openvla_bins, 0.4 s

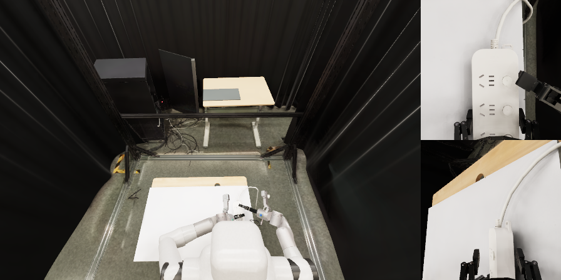R 234 475 1249, -63 0 78, 69 46 56, 57. L 195 536 1233, 50 25 83, 85 -36 -39, 67. Camera 1352, -2 -66 -75

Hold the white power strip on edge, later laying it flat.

113 128 149 128 128 128 204 121 129 129 130 154 104 95
